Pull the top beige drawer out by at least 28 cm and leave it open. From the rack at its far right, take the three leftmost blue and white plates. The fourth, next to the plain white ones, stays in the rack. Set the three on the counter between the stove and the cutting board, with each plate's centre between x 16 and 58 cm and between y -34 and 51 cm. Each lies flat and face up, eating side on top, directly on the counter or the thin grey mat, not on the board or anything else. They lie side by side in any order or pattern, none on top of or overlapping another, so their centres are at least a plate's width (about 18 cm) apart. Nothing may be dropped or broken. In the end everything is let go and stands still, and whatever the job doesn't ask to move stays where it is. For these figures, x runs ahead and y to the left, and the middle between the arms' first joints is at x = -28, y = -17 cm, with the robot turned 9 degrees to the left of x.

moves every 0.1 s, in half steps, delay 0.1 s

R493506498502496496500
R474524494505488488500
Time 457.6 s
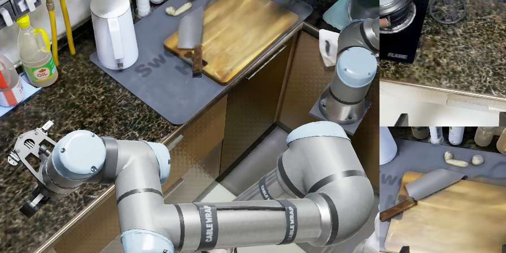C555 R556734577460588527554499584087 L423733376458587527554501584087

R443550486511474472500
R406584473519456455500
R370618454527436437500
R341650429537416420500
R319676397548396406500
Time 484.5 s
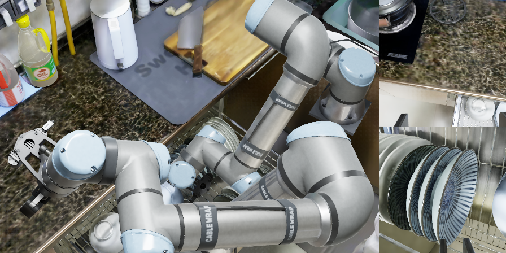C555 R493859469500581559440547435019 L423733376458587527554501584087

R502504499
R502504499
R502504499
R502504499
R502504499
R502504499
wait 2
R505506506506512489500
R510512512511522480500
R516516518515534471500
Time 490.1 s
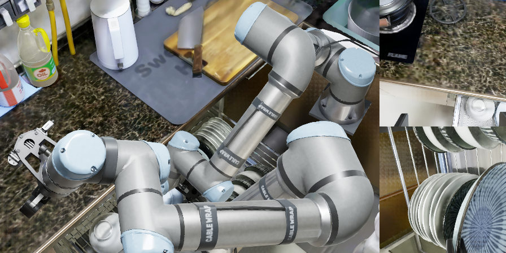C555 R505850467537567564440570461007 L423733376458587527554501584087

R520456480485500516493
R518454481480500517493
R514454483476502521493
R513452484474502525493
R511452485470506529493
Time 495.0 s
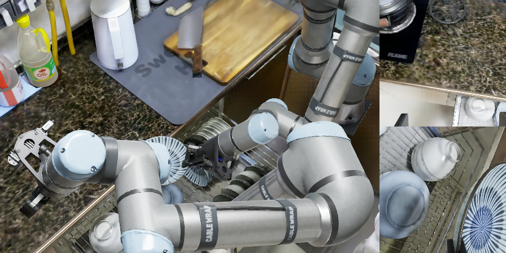C555 R491819443433573509427432510007 L423733376458587527554501584087

R303508456
R288514472500500500493
R281518491500500503493
R267522506
R272526520501500504493
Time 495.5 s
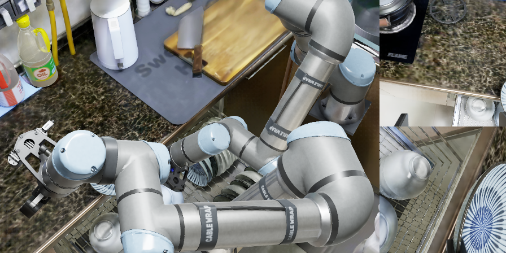C555 R458819435432573509427432510007 L423733376458587527554501584087

R298526529
R346524530
R399518524
R441514517
R469510511
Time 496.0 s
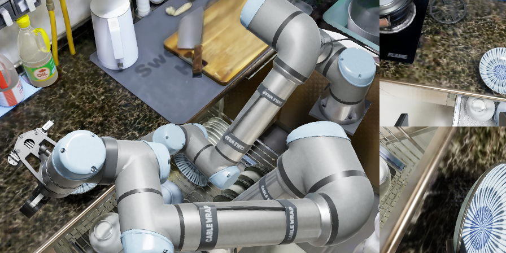C555 R431822438431572509429430510007 L423733376458587527554501584087

R487510506
R494508502
R497508503
R498508501
R500508503
R500508503
R501508502
R501508502
R501508502
R501508502
R501508502
R501508502
R501506502
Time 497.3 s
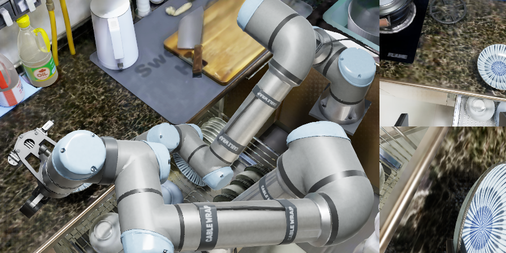C555 R428822439431572509429430509007 L423733376458587527554501584087

R501514502
R501520502
R500528500
R500532500
R500532500
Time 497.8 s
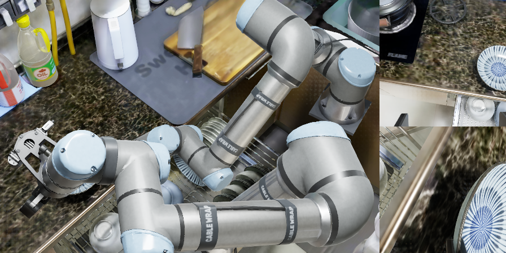C555 R428825439431572509428431509007 L423733376458587527554501584087

R500530500
R500524500
R500520500
R499514498
R499510498
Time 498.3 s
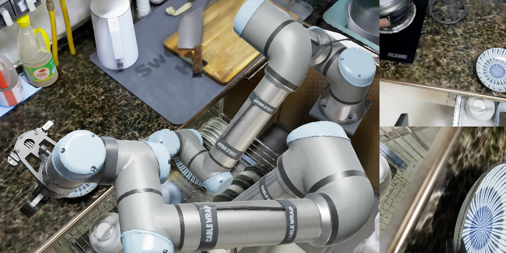C555 R428830439431572509428431509007 L423733376458587527554501584087

R499506498501500502514
R499502498500500503514
R499500498501500502514
R499498498501500502514
R509490498500500500509
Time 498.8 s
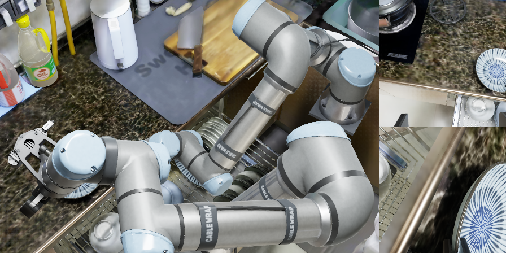C555 R428831440431572509429430510016 L423733376458587527554501584087

R516480497
R516480497
R520470496
R524468495
R529466491505496493500
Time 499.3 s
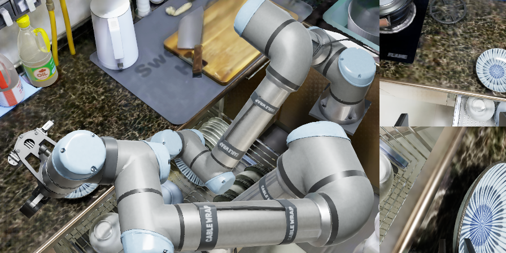C555 R430829439431572509429431510021 L423733376458587527554501584087

R532464488508494485500
R534464484516490473500
R534464481521486463500
R534462478525482455500
R534462478528482450500
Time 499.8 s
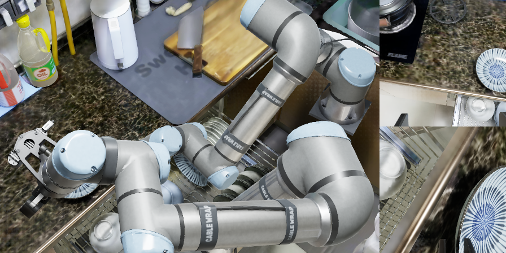C555 R434825438438578512422438503021 L423733376458587527554501584087

R536462477528480447500
R537462479529480445500
R537460479529480445500
R537460481529480445500
R537464481529480445500
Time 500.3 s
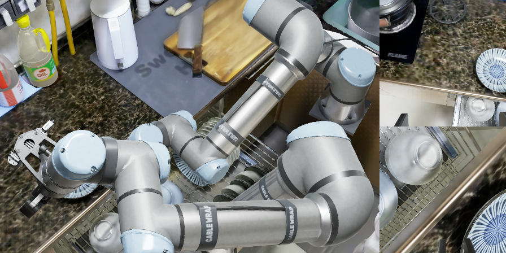C555 R440821435460590519408462487021 L423733376458587527554501584087

R538466480531480444500
R529474485523484459500
R522480489515488471500
R513488494510494484500
R507492496503496492500
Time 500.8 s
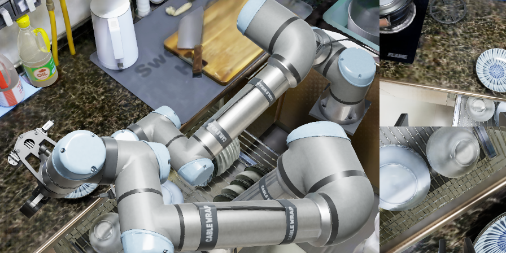C555 R444817433481594529404488475021 L423733376458587527554501584087

R505496496
R502496496
R502498496
R500498497
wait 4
R523530512508496491500
R583610550522486468500
R672702608543474436500
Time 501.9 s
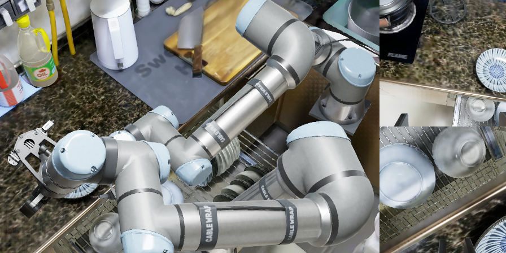C555 R445817433484594530404492473021 L423733376458587527554501584087

R660688602538476440500
R630646583530480453500
R685670625539476435500
R647628600529482448500
R716656652541474425500
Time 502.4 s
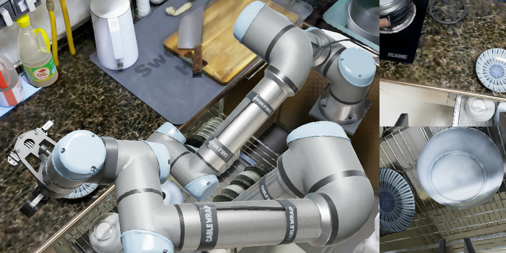C555 R467842447505588546410524464021 L423733376458587527554501584087

R674616622533480440500
R705616648536478429500
R655580612527484445500
R639562602523488451500
R594538569517492467500
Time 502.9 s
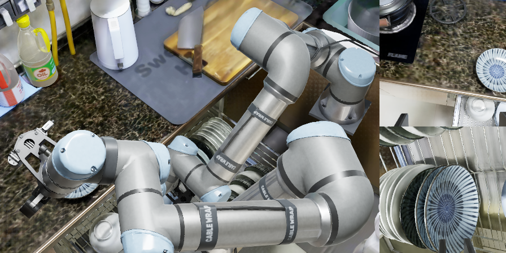C555 R495861466526573563428558462021 L423733376458587527554501584087

R560522546511496480500
R535512525506498489500
R519506513503498495500
R508504506
R505502503
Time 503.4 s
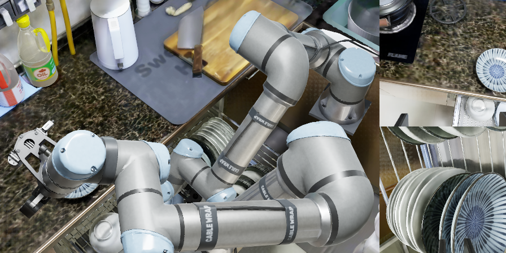C555 R504864473533566568436568464021 L423733376458587527554501584087

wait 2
R501506510498500501500
R502510517495500504500
R500514524
R499514530
R498514531
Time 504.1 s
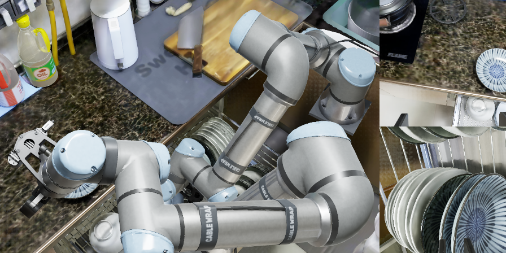C555 R505866474532567567436568463021 L423733376458587527554501584087

R496514532
R496514532
R496514532
R499518530500500500492
R502522530500500500492
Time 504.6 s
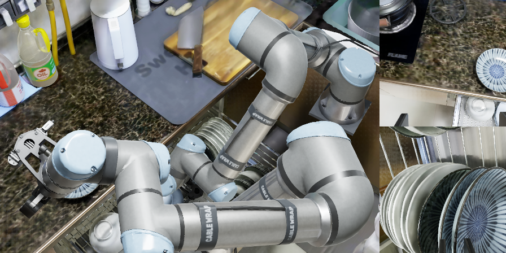C555 R504868479532568566436567462021 L423733376458587527554501584087

R505524527500500500492
R507524526
R506520522
R506516519
R505512515
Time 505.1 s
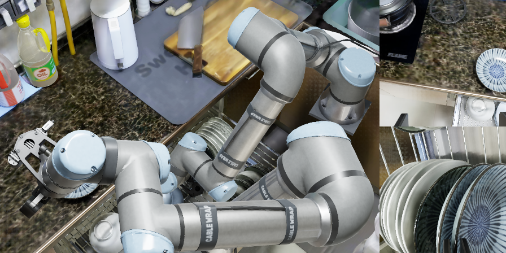C555 R505871482532568566436567462013 L423733376458587527554501584087

R504508510
R502504506500500500495
R501502504500500500495
R500502503500500500487
R500502503500500500487
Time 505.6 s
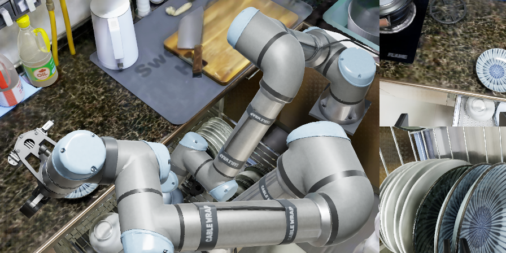C555 R506872484532568566436567462011 L423733376458587527554501584087

R500500503500500500490
R498500501500500500492
R495490497505500496494
R491480492509500492494
R487472485514500488494
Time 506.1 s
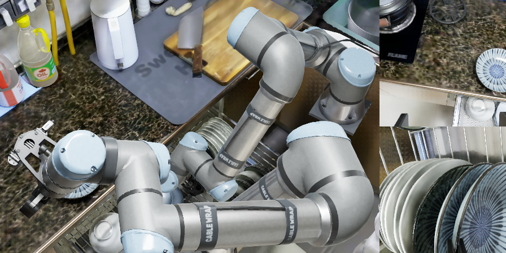C555 R505872484532567567436567462006 L423733376458587527554501584087

R483466480515500487494
R483462478514500488494
R483460475511500491494
R488460474507502496494
R492460472
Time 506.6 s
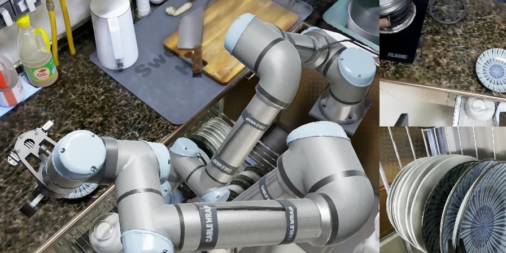C555 R503868481536561571441573467006 L423733376458587527554501584087

R498460473
R503460473498502501494
R507458475495502504494
R512456474494500505494
R516458476492500507494
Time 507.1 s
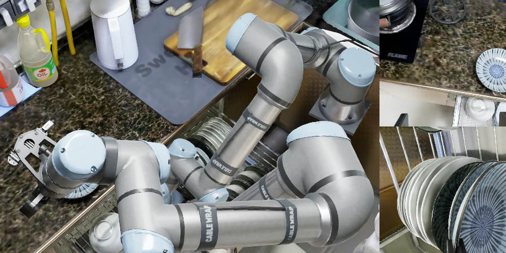C555 R503862478537560571440574468006 L423733376458587527554501584087

R519458476492500507494
R519460476492500507494
R520460477492500507494
R522460476495500507494
R522460476497500505494
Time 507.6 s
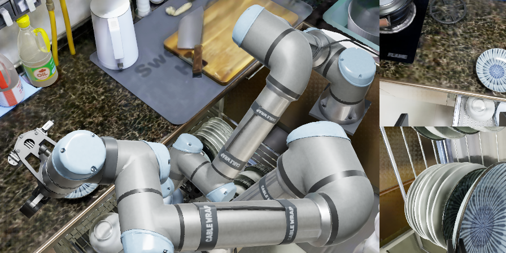C555 R506857475535564569438571466006 L423733376458587527554501584087

R522460476497500505494
R522460476494500505494
R521458479492500507494
R521458479491500508494
R521458479488500510494
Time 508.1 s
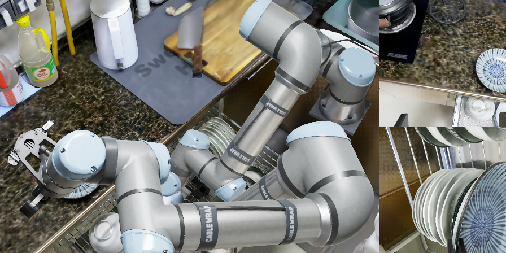C555 R509851472533566567437568464006 L423733376458587527554501584087

R521458479486500512494
R520458480483500514494
R517458480483500517494
R514456483479502521494
R511456482476504524494
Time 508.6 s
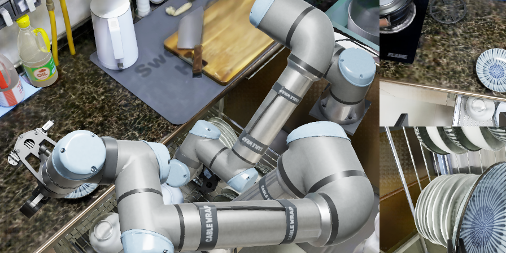C555 R512846469529573563433562459006 L423733376458587527554501584087

R510454484473506526494
R508454485468506530494
R507454483463508534494
R507452483462510538494
R506454482459512541494
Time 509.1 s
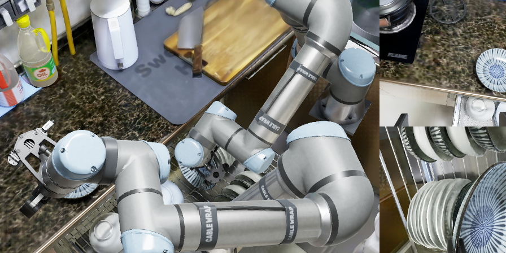C555 R514839467519584550424545453006 L423733376458587527554501584087

R506456482457514545494
R503462479457516545494
R502466477457518548494
R500468476458522549494
R500470476458522549494
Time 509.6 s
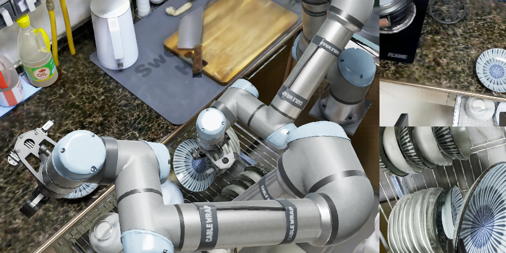C555 R515834464501595530413516453006 L423733376458587527554501584087

R498472476461524550494
R495472476461526550494
R492472478464528550494
R489470478464528550494
R486468478467530550494
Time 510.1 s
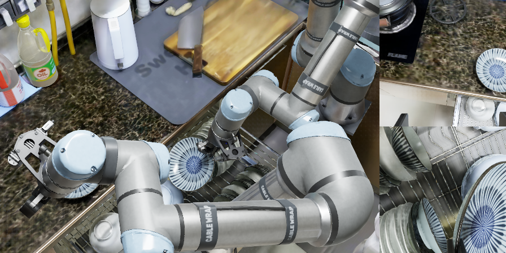C555 R514830461479597512408484464006 L423733376458587527554501584087

R485466479469532550494
R482464479472534550494
R479464479474536552494
R478464477478538551494
R476464476478538551494
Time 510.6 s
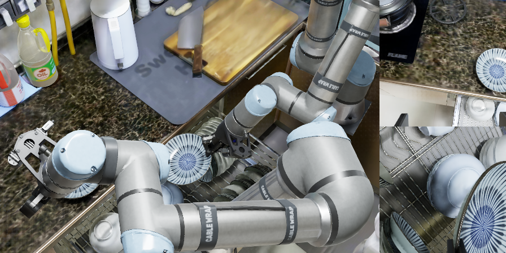C555 R512826458455589503412456484006 L423733376458587527554501584087

R475464474482540550494
R475466474485542547494
R480472480489532536494
R487480485493522525494
R492488491496512514494
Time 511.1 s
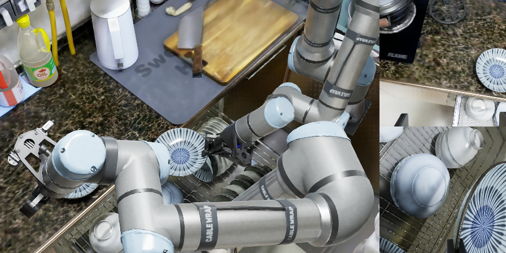C555 R508821455436576507424435505006 L423733376458587527554501584087

R495492494498506507494
R497496497
R499498496
R499498496
R499498496
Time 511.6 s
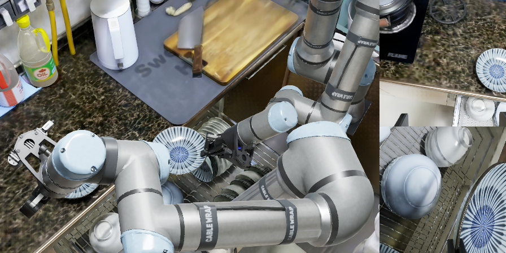C555 R508821454433574509427432509006 L423733376458587527554501584087

R499498496
R499498498
R499498498
R481498503
R432500514497502497494
R364504535498502494494
R294506570498502494494
R245510609
R289508598
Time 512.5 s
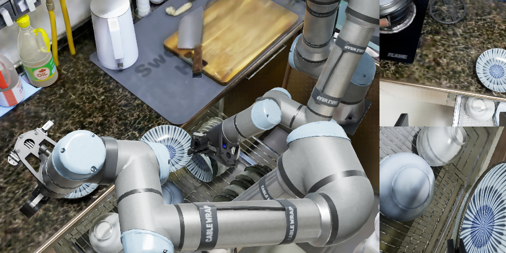C555 R494821457434575509426434510006 L423733376458587527554501584087

R294508617500498503494
R336506607
R385504581
R426502556
R461500531
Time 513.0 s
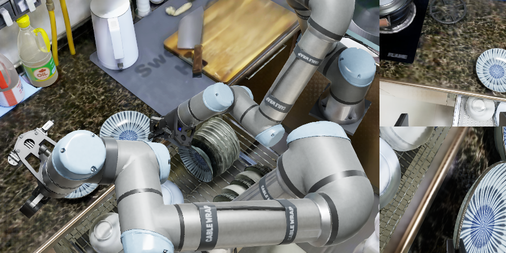C555 R466822472434575509426434510006 L423733376458587527554501584087

R480500517
R491498508
R495498504
hold
hold
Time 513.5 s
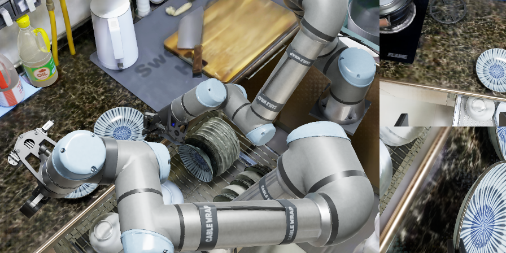C555 R462822476434574509426433509006 L423733376458587527554501584087

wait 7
R502508499
R502518499
R502526499
R501536502
R501536502
R501536502
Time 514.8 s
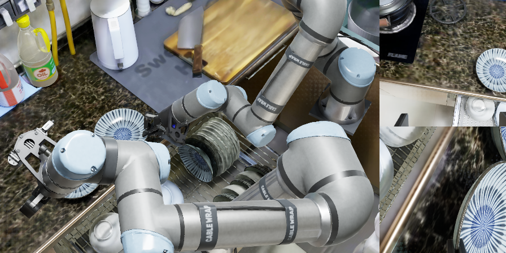C555 R462824475434574508426433510006 L423733376458587527554501584087

R500530503
R500528503
R498522501
R498518501
R500514503500500500515
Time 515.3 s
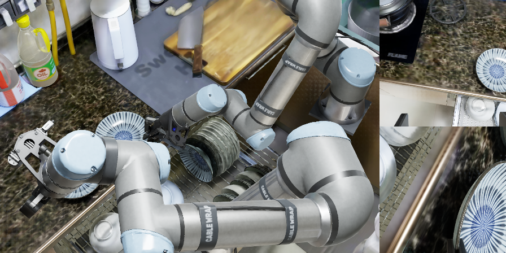C555 R462828475434574508426433510006 L423733376458587527554501584087

R500510503500500500515
R500506503500500500515
R500506503500500500515
R508496501502500499509
R516488500
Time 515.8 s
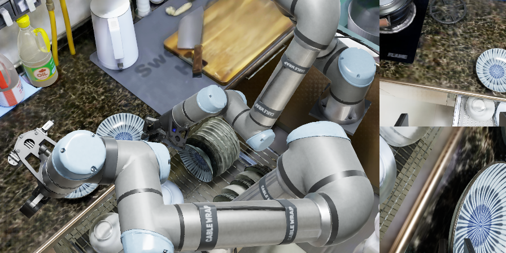C555 R462829475433574508427433510021 L423733376458587527554501584087

R516488500
R520480499
R523476499
R527474495505498493500
R530472492510496484500
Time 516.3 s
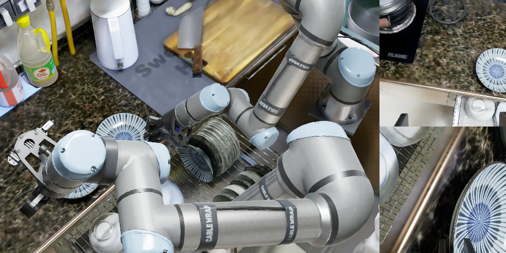C555 R465826475434574509426433510021 L423733376458587527554501584087

R533472490516490473500
R534472487521486460500
R535472483526482454500
R535472483529480448500
R537472481531480447500
